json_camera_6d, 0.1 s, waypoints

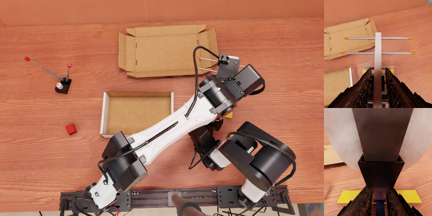R 181 -11 870, 24 -80 56, 97 22 -11, 20. L 181 -76 728, 17 -32 93, 97 22 -10, 29. Camera 885, -1 -33 -95
{"right": {"position": [0.181, -0.011, 0.870], "rotation": [0.036, -0.566, -0.824, 0.971, 0.215, -0.106], "gripper": 0.020}, "left": {"position": [0.181, -0.076, 0.728], "rotation": [0.174, -0.922, -0.345, 0.970, 0.221, -0.101], "gripper": 0.029}}

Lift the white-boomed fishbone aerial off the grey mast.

{"right": {"position": [0.181, -0.011, 0.870], "rotation": [0.032, -0.575, -0.818, 0.973, 0.206, -0.106], "gripper": 0.000}, "left": {"position": [0.176, -0.075, 0.718], "rotation": [0.164, -0.920, -0.356, 0.971, 0.215, -0.108], "gripper": 0.028}}
